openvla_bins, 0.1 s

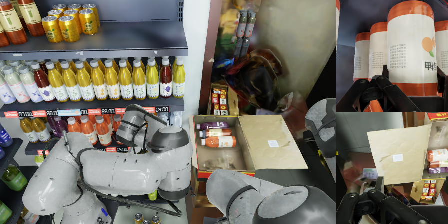R 538 104 803, 6 33 94, -99 -9 9, 89. L -273 102 1262, -60 -8 79, -73 46 -50, 64. Camera 1022, 0 -74 -68

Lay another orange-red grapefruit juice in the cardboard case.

128 128 128 128 128 128 255 140 134 118 122 130 122 70
